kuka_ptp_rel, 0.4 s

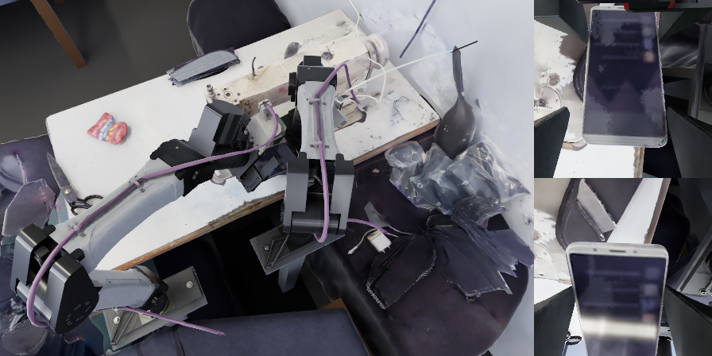R joints -30 68 57 -75 -3 54, 163 -238 129, 6 2 -100, -99 -12 -7, 77. L joints -62 78 61 -26 13 19, 153 -151 176, 15 -74 -66, -99 -11 -10, 86. Camera -203 -9 857, 40 -19 -90, -44 -90 -1

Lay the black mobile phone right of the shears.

R: GRIP(61.6)
L: PTP_REL {A1 -0.03, A2 0.10, A3 -0.10, A4 0.29, A5 -0.03, A6 0.01}
L: GRIP(86.6)
